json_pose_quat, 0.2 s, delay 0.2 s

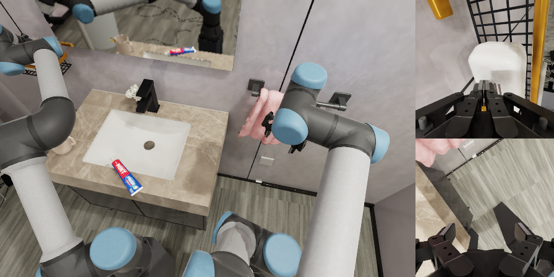R 325 -254 290, 0 -2 -100, -67 -75 1, 85. L 803 846 252, 58 27 -77, -80 37 -47, 1. Camera -104 -26 945, 55 1 -83, 4 -100 1
{"right": {"position": [0.325, -0.254, 0.290], "rotation": [0.008, 0.934, -0.357, 0.002], "gripper": 0.085}, "left": {"position": [0.803, 0.846, 0.252], "rotation": [0.335, -0.556, 0.758, -0.065], "gripper": 0.001}}

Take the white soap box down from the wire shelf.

{"left": {"position": [0.800, 0.837, 0.240], "gripper": 0.000}}
